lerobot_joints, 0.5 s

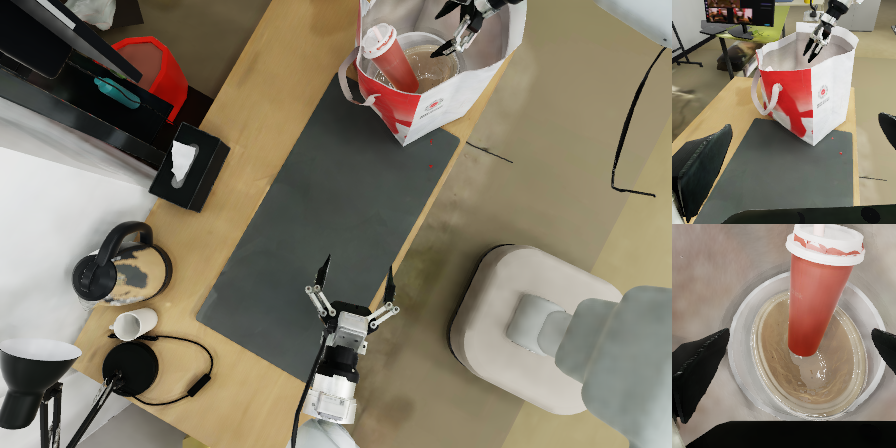R joints 71 57 -149 51 126 -35 -52, 682 -430 252, 48 33 -82, 30 -93 -20, 93. L joints -46 -44 63 -66 -82 22 61, 628 67 426, 20 -93 -31, -98 -22 2, 97. Camera 673 62 1063, 3 -5 -100, -90 -44 0
{"right_j1.pos": 70.8, "right_j2.pos": 56.9, "right_j3.pos": -148.8, "right_j4.pos": 50.7, "right_j5.pos": 125.9, "right_j6.pos": -35.3, "right_j7.pos": -52.3, "right_grip.pos": 95, "left_j1.pos": -45.7, "left_j2.pos": -43.8, "left_j3.pos": 63.4, "left_j4.pos": -65.7, "left_j5.pos": -81.7, "left_j6.pos": 22.1, "left_j7.pos": 61.1, "left_grip.pos": 99}

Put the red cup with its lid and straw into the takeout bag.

{"right_j1.pos": 87.2, "right_j2.pos": 56.3, "right_j3.pos": -150.9, "right_j4.pos": 58.5, "right_j5.pos": 119.8, "right_j6.pos": -40.3, "right_j7.pos": -56.1, "right_grip.pos": 96, "left_j1.pos": -45.7, "left_j2.pos": -43.8, "left_j3.pos": 63.4, "left_j4.pos": -65.7, "left_j5.pos": -81.7, "left_j6.pos": 22.1, "left_j7.pos": 61.1, "left_grip.pos": 100}
